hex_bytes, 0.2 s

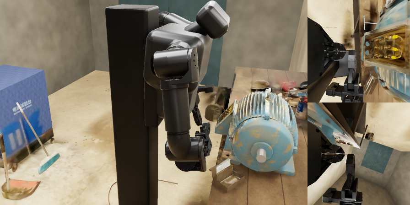R 287 725 1300, 33 -7 94, -34 -94 5, 3. L 248 727 1323, 31 94 -12, -36 0 -93, 3. Camera 861, 0 42 91, 100 0 0

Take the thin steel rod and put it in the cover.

8027FE7F5800800800FFF800806800800800800C0F
